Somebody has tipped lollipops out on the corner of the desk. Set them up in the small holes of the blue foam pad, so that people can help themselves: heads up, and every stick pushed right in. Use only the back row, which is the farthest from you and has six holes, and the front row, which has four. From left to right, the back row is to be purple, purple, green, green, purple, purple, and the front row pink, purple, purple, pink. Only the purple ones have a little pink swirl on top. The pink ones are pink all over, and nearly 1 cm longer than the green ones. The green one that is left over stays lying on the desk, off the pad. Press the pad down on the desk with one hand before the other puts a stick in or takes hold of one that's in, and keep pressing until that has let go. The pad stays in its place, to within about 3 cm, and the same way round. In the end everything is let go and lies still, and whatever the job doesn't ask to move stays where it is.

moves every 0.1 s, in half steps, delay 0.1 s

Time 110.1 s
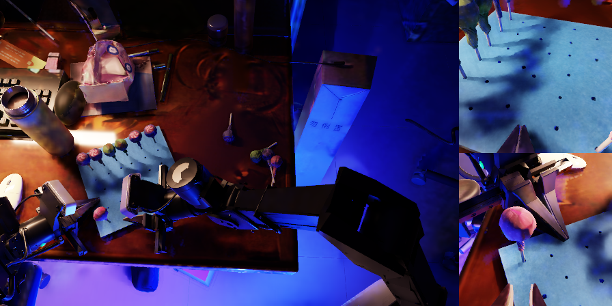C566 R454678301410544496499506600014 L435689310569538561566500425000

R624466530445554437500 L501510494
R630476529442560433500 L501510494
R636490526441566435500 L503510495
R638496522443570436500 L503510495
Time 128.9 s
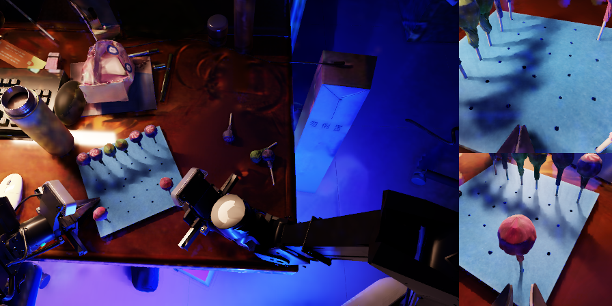C566 R479678311427545552559501581014 L435689311569538561566500425000

R605464528433518437500 L501510494
R618476533418528430500 L501510494
R627496522413532431500 L503510495
R629522514411542435500 L503510495
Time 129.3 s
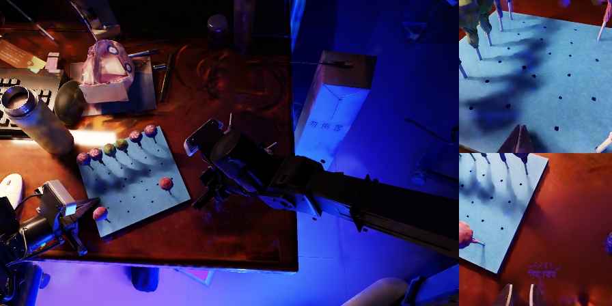C566 R494667319453580537571510569014 L435689311569538561566500425000

R626530515412548440500 L501510494
R618538513418554446500 L501510494
R611538513423558449500 L501510494
R588530504439548459500 L501510494
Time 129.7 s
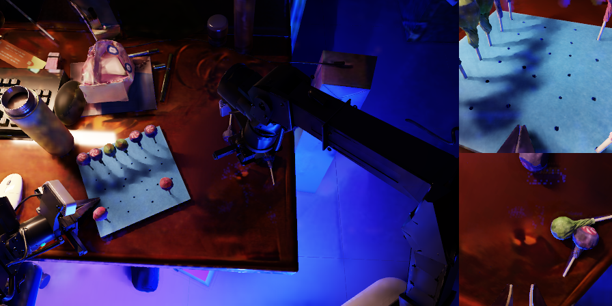C566 R515671328490600499592509537014 L435689311569538561566500425000

R569520497451538468500 L503510495
R538506488473520484500 L503510495
R516500484485508493500 L501510494
R508496484493502496500 L501510494
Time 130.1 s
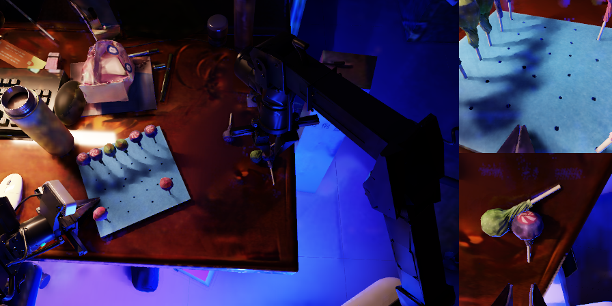C566 R525676331503597478599501515014 L435689311569538561566500425000

R505496487495500497500 L501510494
R505496487495500497500 L501510494
R505496487495500497500 L503510495
R505498491 L503510495
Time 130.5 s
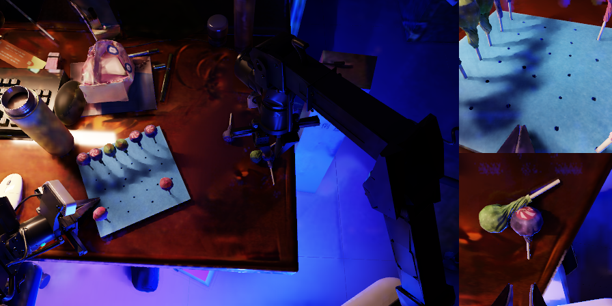C566 R525675330504597476599500515014 L435689311569538561566500425000

R503498495 L501510494
L501510494
L501510494
L501510494
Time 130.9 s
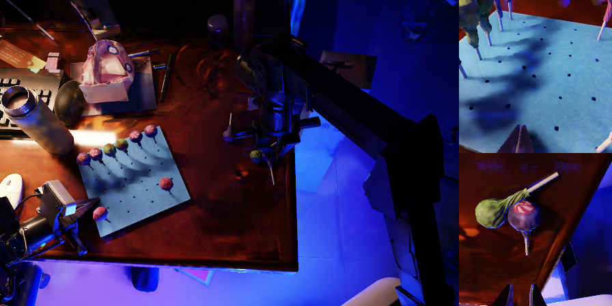C566 R525675329504597475599499515014 L435689311569538561566500425000

L501510494
L503510495
R499516497 L503510495
R500534493499500502500 L501510494
R499552495 L501510494
R497558498501500505500 L501510494
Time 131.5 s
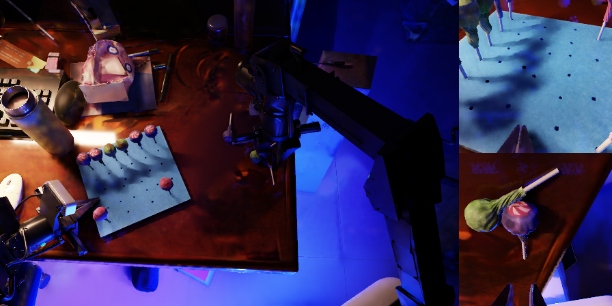C566 R526680327505596473599499515014 L435689311569538561566500425000

R495552504504500505500 L501510494
R494544506 L501510494
R494532506 L503510495
R497524505 L503510495
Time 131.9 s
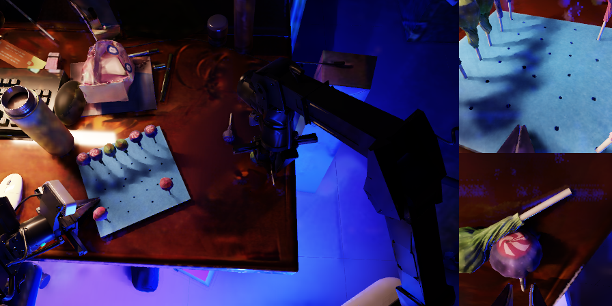C566 R526688327503596474599501515014 L435689311569538561566500425000

R497514505499500502485 L501510494
R498508503499500502485 L501510494
R499492502499500502495 L501510494
R499478502 L501510494
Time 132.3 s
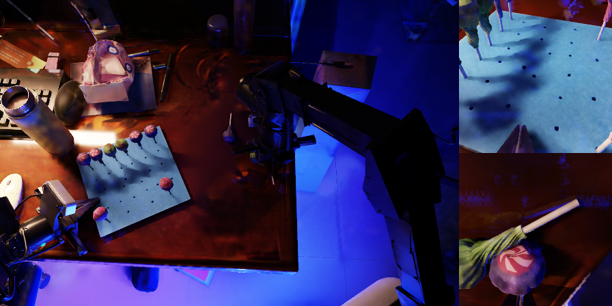C566 R526690327502597474599502515002 L435689311569538561566500425000

R499458506 L501510494
R499440509 L503510495
R500446507 L503510495
R502458504 L501510494
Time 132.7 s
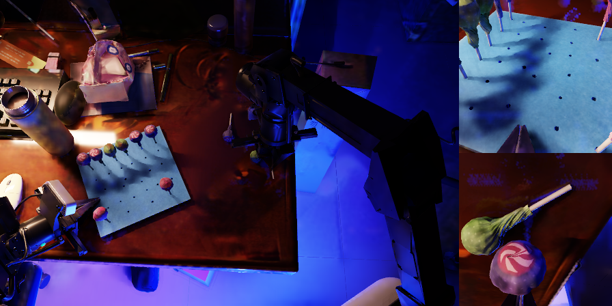C566 R525682328502597474599502514002 L435689311569538561566500425000

R503478502 L501510494
R502490504 L501510494
R501498503 L501510494
L503510495
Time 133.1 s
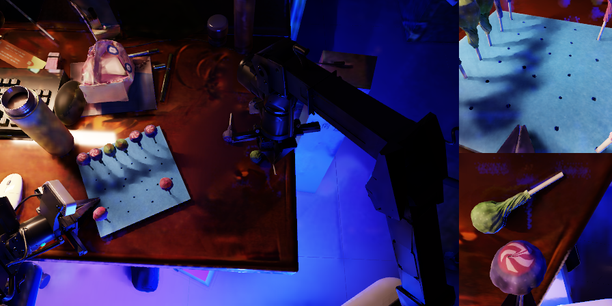C566 R525678328502596474599502514002 L435689311569538561566500425000

L503510495
L501510494
L501510494
L501510494
